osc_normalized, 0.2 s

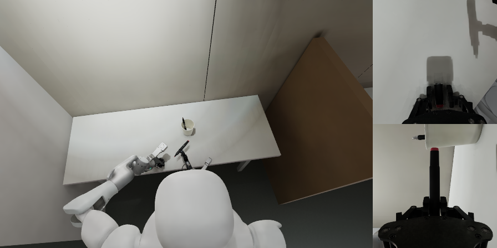R 486 28 93, 93 37 1, 1 0 -100, 15. L 458 163 17, 37 -34 -87, -69 -73 0, 25. Camera 47 24 1247, 48 -3 -88, -8 -100 0

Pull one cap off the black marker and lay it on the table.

[0.000, 0.000, 0.000, 0.000, 0.000, 0.000, 1.00, 0.001, 0.000, 0.034, 0.000, 0.000, 0.000, 0.28]
